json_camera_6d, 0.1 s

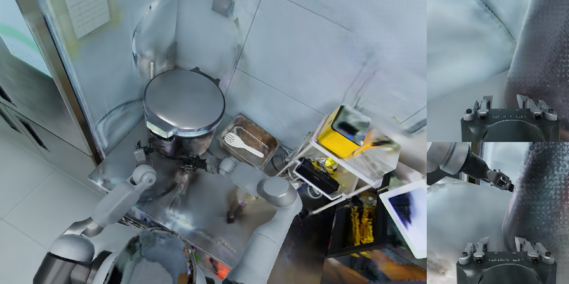R -181 94 1234, -88 -11 47, 31 -87 39, 46. L -367 -9 1251, -24 -53 81, 96 -23 13, 46. Camera 1189, 21 -52 -83
{"right": {"position": [-0.181, 0.094, 1.234], "rotation": [-0.366, -0.484, -0.795, 0.312, -0.869, 0.385], "gripper": 0.046}, "left": {"position": [-0.367, -0.009, 1.251], "rotation": [-0.115, -0.817, -0.565, 0.965, -0.227, 0.132], "gripper": 0.046}}

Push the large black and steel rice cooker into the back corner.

{"right": {"position": [-0.168, 0.059, 1.232], "rotation": [-0.347, -0.478, -0.807, 0.366, -0.861, 0.353], "gripper": 0.051}, "left": {"position": [-0.343, -0.016, 1.248], "rotation": [-0.125, -0.816, -0.564, 0.973, -0.211, 0.091], "gripper": 0.051}}
